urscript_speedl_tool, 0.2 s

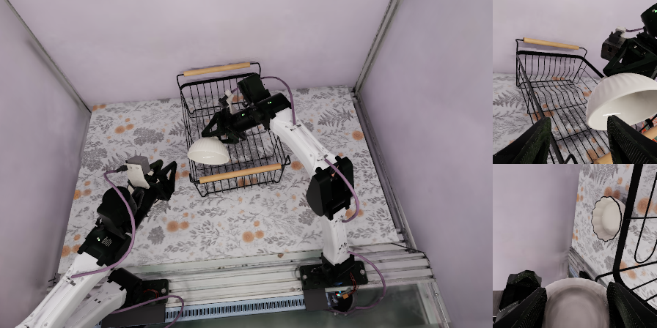R -115 721 493, -88 46 -15, 43 89 15, 44. L -226 699 386, 35 13 93, 89 -34 -30, 45. Camera 1000, -1 87 49, 100 2 0

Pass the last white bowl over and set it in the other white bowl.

speedl(in_tool([0.034, 0.000, 0.046, 0.14, -0.32, 1.21]), a=5) # right
rq_move(255) # right
speedl(in_tool([0.000, 0.000, 0.000, 0.00, 0.00, 0.00]), a=5) # left
rq_move(130) # left
